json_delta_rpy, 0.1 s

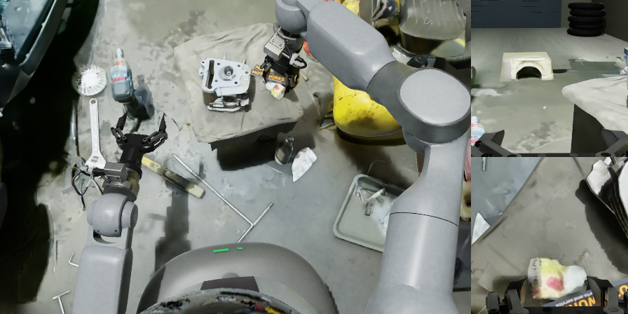R 620 -149 353, -6 5 -100, 63 78 0, 63. L 541 207 388, 95 -15 -28, -15 -99 2, 97. Camera 122 -8 1252, 31 -2 -95, -5 -100 0

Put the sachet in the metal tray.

{"right": {"rotation": {"roll": 0.0, "pitch": -0.2, "yaw": 0.0}, "grip": 0.54}}
